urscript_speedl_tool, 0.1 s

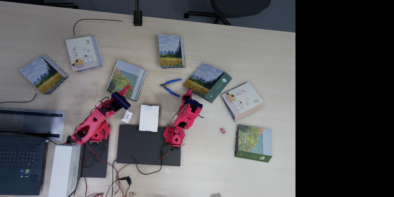R 270 892 208, 37 25 90, 37 84 -39, 2. L -66 831 157, 43 75 50, -42 66 -62, 69. Camera 945, 5 98 17, 100 -5 0

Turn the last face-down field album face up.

speedl(in_tool([0.123, 0.094, -0.056, -0.45, 0.43, -1.45]), a=5) # right
rq_move(255) # right
speedl(in_tool([0.000, 0.000, 0.000, 0.00, 0.00, 0.00]), a=5) # left
rq_move(102) # left
